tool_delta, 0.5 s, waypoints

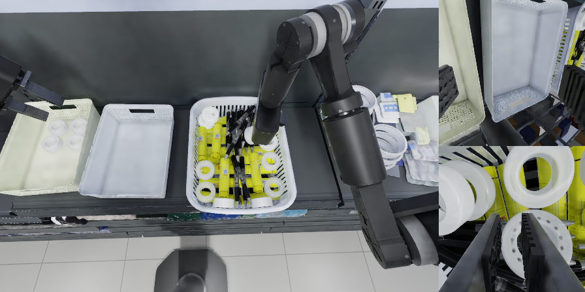R 114 468 287, 3 99 12, -19 12 -97, 14. L -362 364 272, 59 81 4, 81 -59 6, 72. Camera 554, 1 89 45, 100 -2 0

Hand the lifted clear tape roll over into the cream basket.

R450502403495476495486 L484541525461498501499
